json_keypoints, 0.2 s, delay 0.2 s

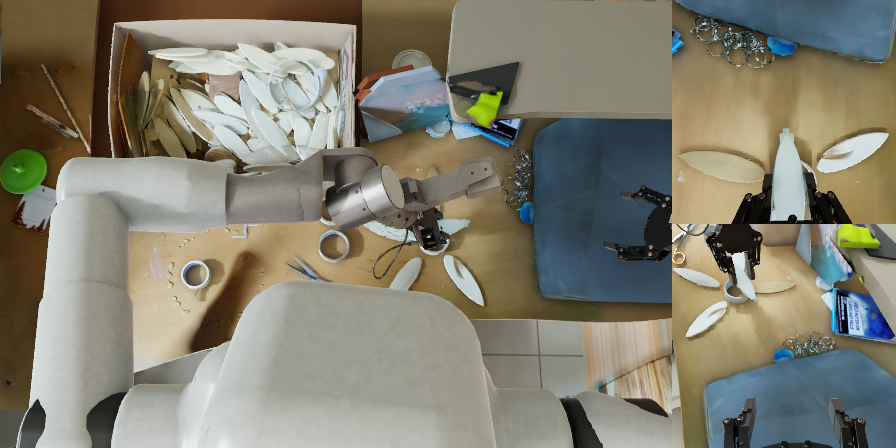R 284 -408 152, 36 61 -71, 93 -33 18, 69. L 298 -158 55, 4 -52 -86, -97 -23 9, 29. Camera 52 6 1021, 25 0 -97, 1 -100 0
{"right": {"points": [241.8, -481.3, 236.4, 243.1, -393.3, 143.4, 325.8, -422.3, 159.8]}, "left": {"points": [292.7, -96.2, 157.9, 274.4, -163.7, 57.4, 321.6, -152.4, 53.1]}}

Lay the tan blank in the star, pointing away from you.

{"right": {"points": [241.9, -481.5, 236.2, 242.7, -393.4, 143.1, 326.3, -422.6, 159.7]}, "left": {"points": [296.9, -123.2, 159.4, 293.8, -187.1, 57.4, 313.0, -181.8, 55.4]}}
